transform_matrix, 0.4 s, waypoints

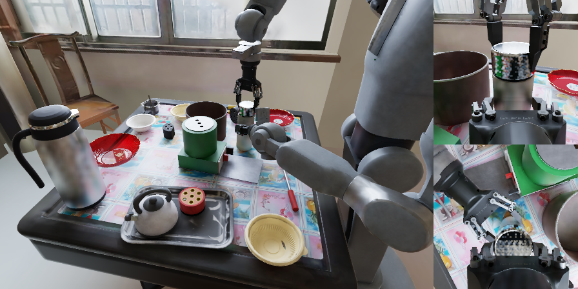R 405 -179 179, -1 0 -100, 91 -41 -1, 66. L 406 -183 102, 31 -87 -37, -94 -34 0, 66. Camera 352 675 599, 16 -81 -57, -98 -20 0
right matrix: 0.413 0.911 -0.008 0.405 0.911 -0.413 0.002 -0.179 -0.001 -0.009 -1.000 0.179; gripper: 0.066
left matrix: 0.130 -0.940 0.315 0.406 -0.348 -0.340 -0.873 -0.183 0.928 0.004 -0.372 0.102; gripper: 0.066

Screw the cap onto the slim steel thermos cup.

right matrix: 0.663 0.748 -0.014 0.406 0.748 -0.663 0.004 -0.179 -0.006 -0.013 -1.000 0.178; gripper: 0.025
left matrix: 0.130 -0.940 0.314 0.406 -0.349 -0.340 -0.873 -0.182 0.928 0.004 -0.372 0.102; gripper: 0.025
